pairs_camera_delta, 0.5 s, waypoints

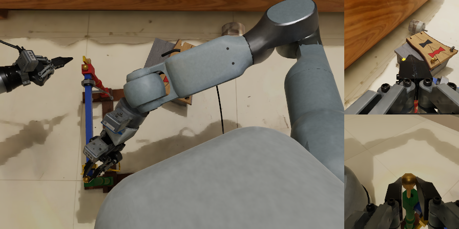R -223 167 799, -55 76 36, -77 -62 14, 18. L -296 -161 876, 77 -39 50, 53 83 -18, 0. Camera 1203, 0 -22 -98

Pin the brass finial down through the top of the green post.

R: position x=-12 y=+8 z=+5 rotation rx=-0.1 ry=+0.0 rz=+0.3 grip=-18 | L: rotation rx=-0.1 ry=-0.1 rz=+0.0
